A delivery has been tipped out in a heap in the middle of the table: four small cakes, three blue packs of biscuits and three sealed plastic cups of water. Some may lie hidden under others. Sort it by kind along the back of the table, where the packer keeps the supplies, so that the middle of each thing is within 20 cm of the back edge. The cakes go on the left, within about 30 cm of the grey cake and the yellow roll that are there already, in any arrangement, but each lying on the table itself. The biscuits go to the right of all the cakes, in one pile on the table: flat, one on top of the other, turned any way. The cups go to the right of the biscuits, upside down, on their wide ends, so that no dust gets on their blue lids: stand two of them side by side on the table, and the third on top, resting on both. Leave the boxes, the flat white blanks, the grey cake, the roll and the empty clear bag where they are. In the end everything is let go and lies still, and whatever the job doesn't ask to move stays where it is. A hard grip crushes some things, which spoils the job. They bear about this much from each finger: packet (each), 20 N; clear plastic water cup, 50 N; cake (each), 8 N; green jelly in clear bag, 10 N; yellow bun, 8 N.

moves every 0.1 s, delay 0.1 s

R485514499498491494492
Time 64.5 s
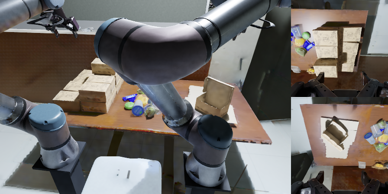C533 R588557456506587549401499513087 L406560476506589546401501510088

R470528498496481489492
R451545496494469481492
R436558494492459476490
R427567493490453473500
R421572493489449472500
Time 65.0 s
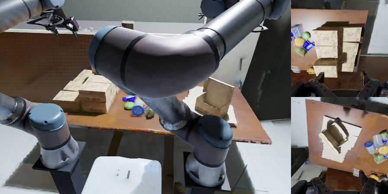C533 R575568455507589545402515485079 L406560476506589546401501510088

R418575492489447472500
R417576492488446472500
R416576492488445473500
R416577492488445473500
R416577491487444474500
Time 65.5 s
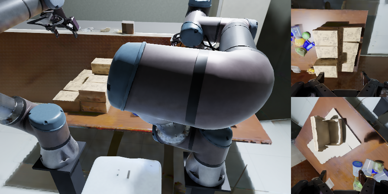C533 R550591453510592539433535434077 L406560476506589546401501510088

R416577491487444475500
R416577491486444476500
R416577491486443476500
R416577491486443477500
R416578491486443478500
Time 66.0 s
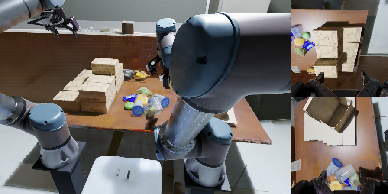C533 R525614450513594532492533406077 L406560476506589546401501510088

R427576493487449481500
R438574496488455484500
R458555498491468489500
R474537499494479493500
R486521499497488496500
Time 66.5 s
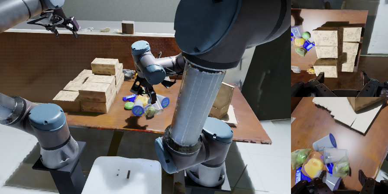C533 R506634449515595527540519410077 L406560476506589546401501510088

R493510499499494498500
R496505500
R498502500
hold
hold
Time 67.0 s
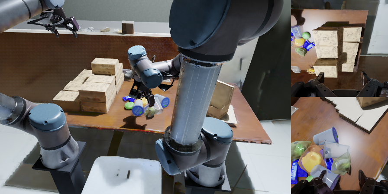C533 R505637449515595527545518412077 L406560476506589546401501510088

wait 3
R504514504
R506528508502499501500
R508538512
R508544513
R507541512
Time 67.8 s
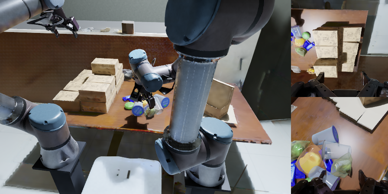C533 R506644451515595528546519413077 L406560476506589546401501510088

R506536511
R505529508
R504523507
R503516505500500500482
R502510503500500500482
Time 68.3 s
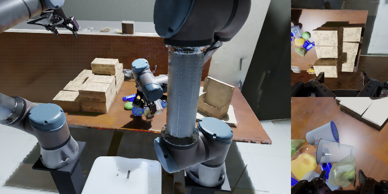C533 R507653454514595529546520413077 L406560476506589546401501510088

R501506502500500500482
R501504501
R500503501500500500493
R500502500
R500498500
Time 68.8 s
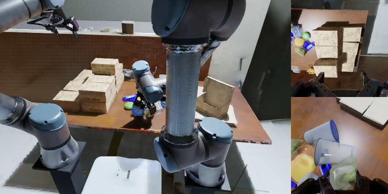C533 R508654454514595529546520413060 L406560476506589546401501510088

R500493500
R500485500
R500476501
R500478501
R500483501
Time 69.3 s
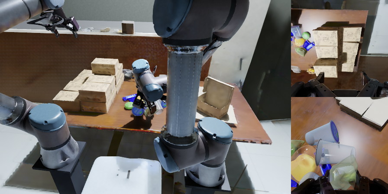C533 R508651454514595529546519413060 L406560476506589546401501510088

R500489501
R500494501
R500496501
R500498501
hold
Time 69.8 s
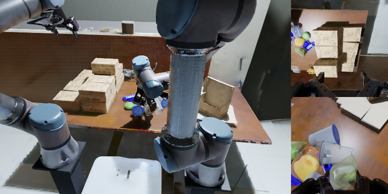C533 R508649454514595529546520413060 L406560476506589546401501510088

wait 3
R499481504
R498461509499498500500
R493443528497491498500
R489432546496483495500
R485439568494477493500
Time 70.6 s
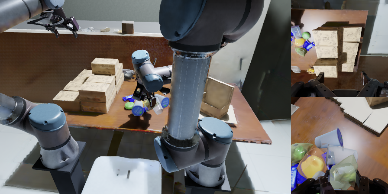C533 R507639458514595528549518415060 L406560476506589546401501510088

R482449584494473492500
R479465596493471492500
R477479603493469491500
R476489608493469491500
R476496610492468491500
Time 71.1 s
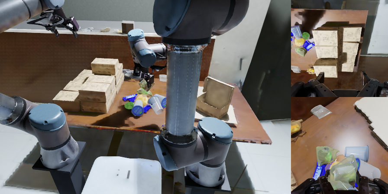C533 R500626486514595526573508432060 L406560476506589546401501510088

R476500611492469492500
R476502611492469492500
R476509611492469492500
R476515610493468492500
R477533603493468492500
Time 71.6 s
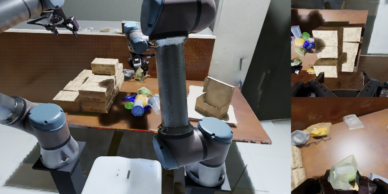C533 R492626519514596524591497460060 L406560476506589546401501510088

R479548595493468493500
R483560577493471493500
R487568561494474494500
R491563541495481496500
R495557525497488497500
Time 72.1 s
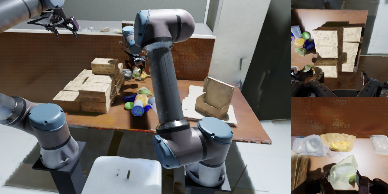C533 R487641544514597521599488490060 L406560476506589546401501510088

R497545514498493499500
R498535507499497499500
R499526503
R500520501
R500514500
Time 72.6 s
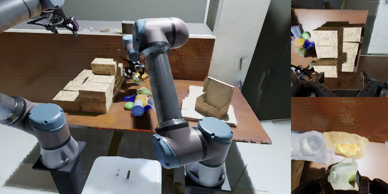C533 R486652548514597521599487495060 L406560476506589546401501510088

R500510499
R500507499499500500513
R500506499499500500513
R500504499500500500513
R500502499500500500513
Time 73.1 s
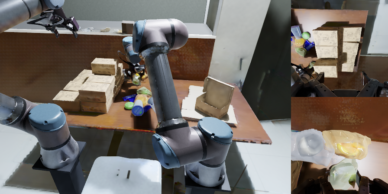C533 R486655548514597521599487496069 L406560476506589546401501510088

hold
hold
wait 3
R499480496
R498462491
R502452468501508502513
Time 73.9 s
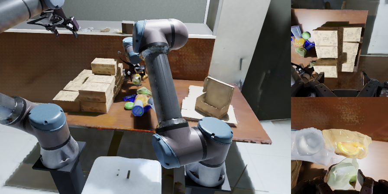C533 R486653547514597521599487495073 L406560476506589546401501510088

R506449445503516504513
R512457423504524505513
R516465409504528506513
R519473400505530506505
R521478396505531507500
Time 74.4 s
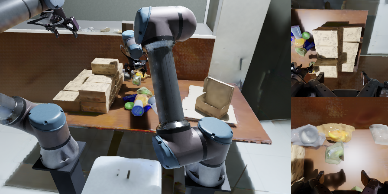C533 R489640528514597521596492475086 L406560476506589546401501510088

R521489406505529506500
R520499417504526506500
R515503441503518504500
R510504463502511503500
R505502479501506501500
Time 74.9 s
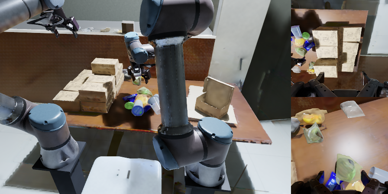C533 R495638503514597521587498451087 L406560476506589546401501510088

R502501490501503501500
R501500495
hold
hold
hold
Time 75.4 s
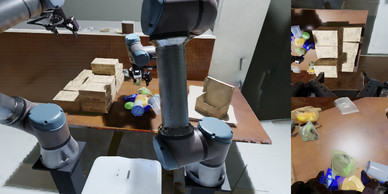C533 R496639500514597522586499448087 L406560476506589546401501510088

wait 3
R502514505
R505528508
R506539510
R508546510
R507543509
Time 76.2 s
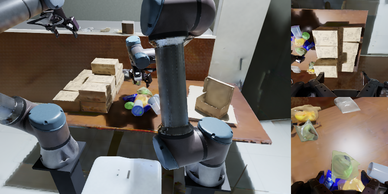C533 R496644502513597522586500448087 L406560476506589546401501510088

R506538507
R505531506
R504525504
R503518503499500499480
R502512501499500499480
